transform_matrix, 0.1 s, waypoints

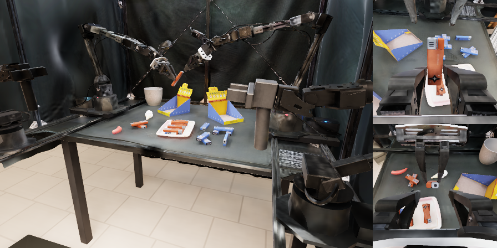R 3 -26 273, 0 82 -57, 100 0 0, 47. L -3 40 228, -1 -81 -59, -100 -3 6, 24. Camera -979 -378 350, 89 33 -32, 35 -94 0
right matrix: 0.002 1.000 -0.004 0.003 0.574 0.002 0.819 -0.026 0.819 -0.004 -0.574 0.273; gripper: 0.047
left matrix: 0.065 -0.998 -0.011 -0.003 -0.588 -0.030 -0.808 0.040 0.806 0.059 -0.589 0.228; gripper: 0.024

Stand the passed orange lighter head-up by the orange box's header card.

right matrix: -0.001 1.000 -0.004 0.003 0.561 0.004 0.828 -0.026 0.828 -0.002 -0.561 0.273; gripper: 0.046
left matrix: 0.059 -0.998 -0.001 0.000 -0.574 -0.033 -0.818 0.038 0.817 0.049 -0.575 0.233; gripper: 0.000
